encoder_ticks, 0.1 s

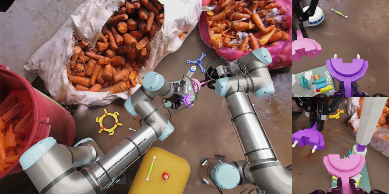R joints -82 -91 -107 -76 128 -275, 457 -205 252, -13 60 -79, 98 20 -1, 13. L joints 40 -93 114 -133 -111 -140, 371 -86 260, -4 -50 -86, -100 8 0, 13. Camera 139 92 1265, 24 0 -97, 0 -100 0
1110,1014,832,1181,3500,-1084,13,2504,985,3344,534,790,458,13

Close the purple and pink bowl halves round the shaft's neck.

1128,953,895,1172,3499,-1085,0,2506,983,3347,530,792,454,0
